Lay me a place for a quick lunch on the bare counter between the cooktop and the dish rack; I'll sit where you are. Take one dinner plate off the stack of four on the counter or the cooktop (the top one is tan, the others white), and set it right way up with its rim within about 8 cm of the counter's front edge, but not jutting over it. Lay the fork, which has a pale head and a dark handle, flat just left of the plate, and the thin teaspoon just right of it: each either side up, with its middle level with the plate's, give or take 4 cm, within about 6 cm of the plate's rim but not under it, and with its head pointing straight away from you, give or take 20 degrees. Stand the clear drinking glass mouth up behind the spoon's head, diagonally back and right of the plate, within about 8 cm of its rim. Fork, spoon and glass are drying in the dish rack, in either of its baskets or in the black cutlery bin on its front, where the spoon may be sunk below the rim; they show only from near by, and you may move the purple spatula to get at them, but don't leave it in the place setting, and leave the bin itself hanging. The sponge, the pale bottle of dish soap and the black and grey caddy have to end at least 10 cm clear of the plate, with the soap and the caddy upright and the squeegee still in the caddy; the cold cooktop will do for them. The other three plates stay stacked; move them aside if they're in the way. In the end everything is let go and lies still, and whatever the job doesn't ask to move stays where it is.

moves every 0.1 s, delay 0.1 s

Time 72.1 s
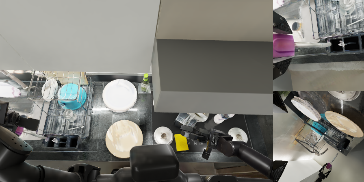C564 R565766317405508530476418448098e647695245 L353737306473596499487495401052e416628257

Le497501496
L502500502
L502500502
L501500502
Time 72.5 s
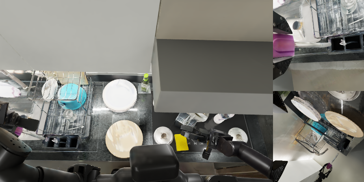C564 R565766317405508530476418448098e647695245 L353737305472596498487495401052e416628256

hold
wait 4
L502513500
L504525500
L507534498
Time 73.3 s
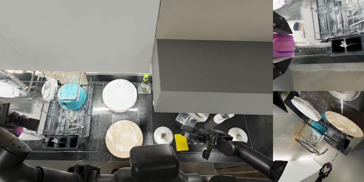C564 R565766317405508530476418448098e647695245 L353739306472596500488496401052e415628257

L507534498
L507532498
L507529497
L506526498e491509504
